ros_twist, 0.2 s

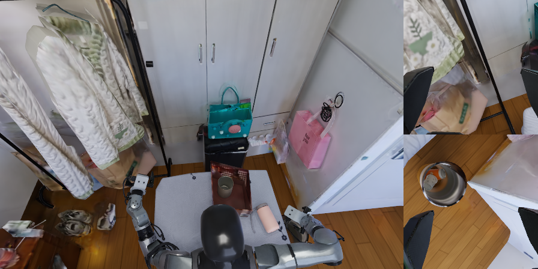R 198 -408 34, 45 -17 -88, 68 -57 46, 81. L 394 316 208, 99 -7 -11, -11 -91 -39, 81. Camera -104 70 1063, 63 -3 -77, -6 -100 -1

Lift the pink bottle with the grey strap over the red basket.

right_twist: {linear: {x: -0.033, y: 0.041, z: 0.013}, angular: {x: 0.60, y: -0.19, z: -0.28}}
right_gripper: {position: 0.082}
left_twist: {linear: {x: 0.000, y: 0.000, z: 0.000}, angular: {x: 0.00, y: 0.00, z: 0.00}}
left_gripper: {position: 0.082}
